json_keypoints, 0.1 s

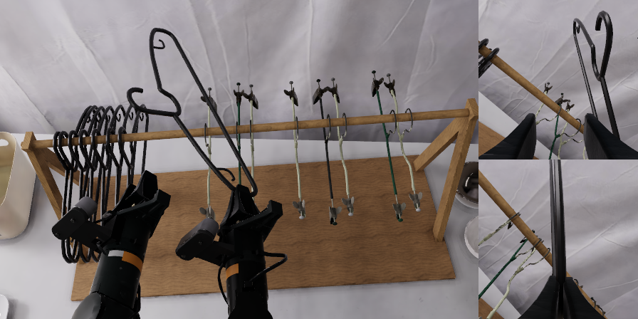R 377 84 419, 98 15 -9, 17 -62 77, 4. L 361 233 460, 98 6 -19, 17 -70 69, 36. Camera 10 -1 1075, 55 12 -83, 10 -99 -8
{"right": {"points": [258.7, 65.4, 429.7, 374.8, 91.3, 409.8, 378.8, 76.5, 428.2]}, "left": {"points": [242.9, 226.5, 482.1, 365.4, 213.7, 479.3, 355.8, 252.9, 440.6]}}

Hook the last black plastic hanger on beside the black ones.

{"right": {"points": [258.8, 65.4, 429.6, 375.2, 90.1, 411.2, 378.5, 77.8, 426.6]}, "left": {"points": [241.2, 216.0, 479.4, 363.4, 199.7, 481.3, 356.3, 239.8, 442.3]}}
